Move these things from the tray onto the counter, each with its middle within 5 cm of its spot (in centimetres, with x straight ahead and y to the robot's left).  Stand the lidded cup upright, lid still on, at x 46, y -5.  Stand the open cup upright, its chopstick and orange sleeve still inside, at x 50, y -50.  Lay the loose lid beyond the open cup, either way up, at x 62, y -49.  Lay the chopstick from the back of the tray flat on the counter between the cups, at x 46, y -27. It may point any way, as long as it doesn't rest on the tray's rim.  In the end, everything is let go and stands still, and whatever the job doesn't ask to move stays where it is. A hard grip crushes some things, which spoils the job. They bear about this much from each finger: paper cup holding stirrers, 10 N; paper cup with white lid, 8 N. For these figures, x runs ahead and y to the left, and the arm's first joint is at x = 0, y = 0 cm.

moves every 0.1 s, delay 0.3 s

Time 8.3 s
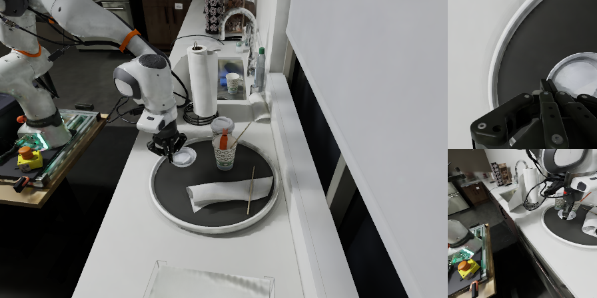C540 R455661429501600501591499541003e360545483

R501502500
hold
hold
hold
hold
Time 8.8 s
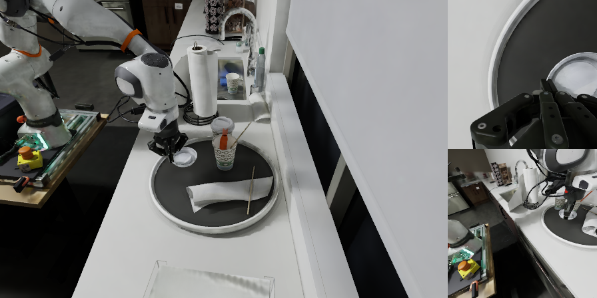C540 R455660428500600500591500542003e361546483

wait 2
R497493487500507500498
R494487474500513500498
R494486472500514500498
R493486466501516500498
R493489463501519500498
R496493471501516499498
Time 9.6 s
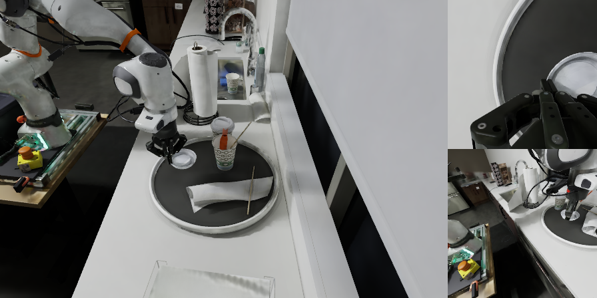C540 R454658424500600499594500535003e361546483

R496497468502517499498
R497500466502519499498
R499502473503516499498
R499505469503517498498
R499507465503519498498
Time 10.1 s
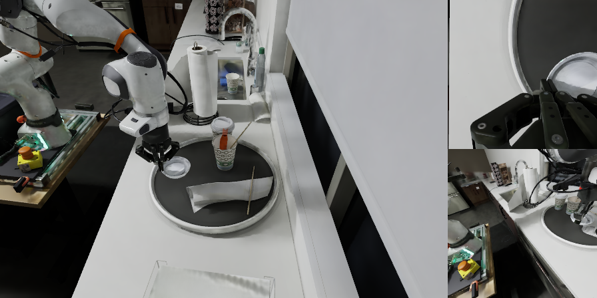C540 R451654412499600498599501517003e360546480

R500507472503516498498
R499509468503517499498
R499511466503519498498
R501510472502516498498
R499512468502517498498
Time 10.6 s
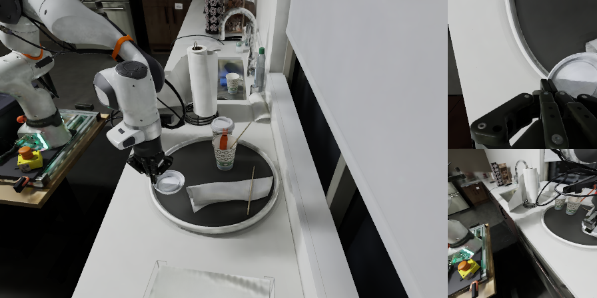C540 R448654398499600498600501493003e363550475

R499512465502519498498
R500510471503516498498
R500511467503517498498
R499513463503519498498
R501511470502515498498
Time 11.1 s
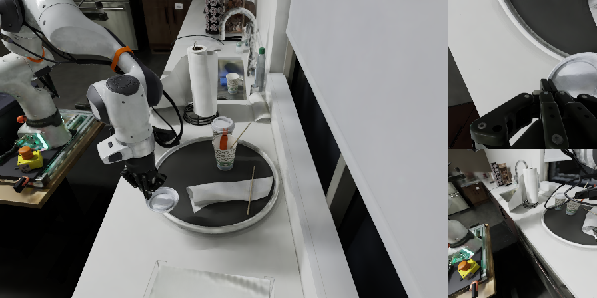C540 R445657385499600498596501471003e366556470

R501517468502516498498
R501523467502517498498
R501523470502516498498
R502532476502512497498
R504536483502508497498
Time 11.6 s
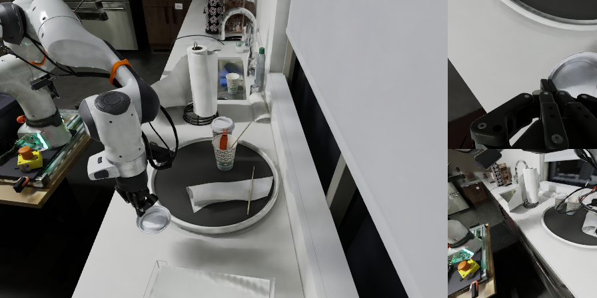C540 R442661373498600498588501452003e369563464

R505536489502506497498
R507533491501505497498
R508524491501503496498
R509520493501502496498
R508517494501502495498
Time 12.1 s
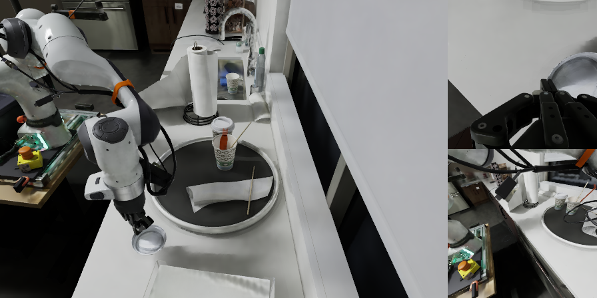C540 R440671366497600499581502441003e372571459

R508515495500502495498
R508514496500502495498
R508513496501501495498
R508513497501501495498
R508513497501501495498
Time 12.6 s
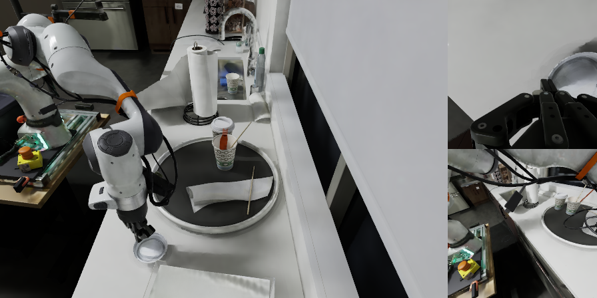C540 R440678365496600499580503440003e374576457

R508512497501501495498
R508511497501501495498
R508508497501501494526
R508506497501501494526
R508505498501501494523
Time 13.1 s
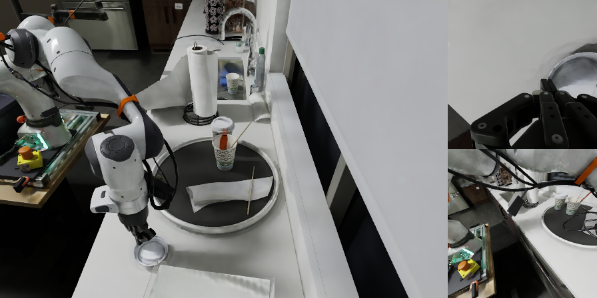C540 R440682365495600499580503440003e374577457

R508504498501501495513
R508504498501501495500
R505504498501500496500
R503503499501500497500
R502502499
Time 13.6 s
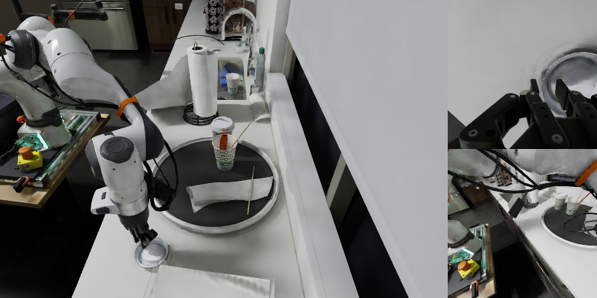C540 R441683365497600499579502439029e374578456

hold
hold
hold
hold
hold
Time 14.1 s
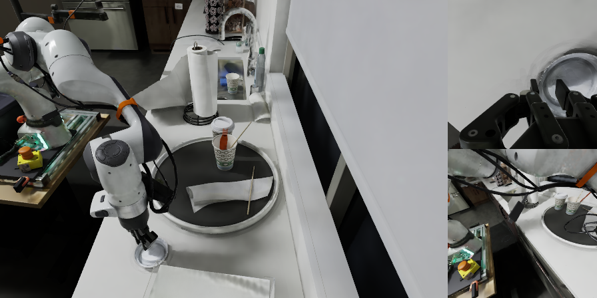C540 R442683364500600500579500438029e374578455

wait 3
R499493500
R499486500
R502463505504501496500
R503442511509502492500
R507437526516503488540
